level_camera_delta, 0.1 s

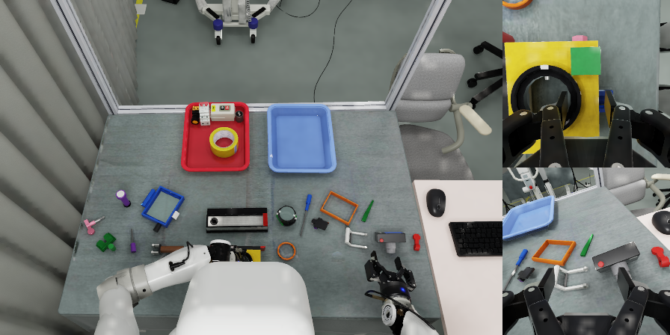R 411 1164 350, 7 38 92, 96 24 -17, 77. L -32 1223 307, 27 96 -1, -3 0 -100, 43. Camera 1292, 0 87 49, 100 0 0

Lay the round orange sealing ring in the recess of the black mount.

R451515516490470492501 L486480512501488492499
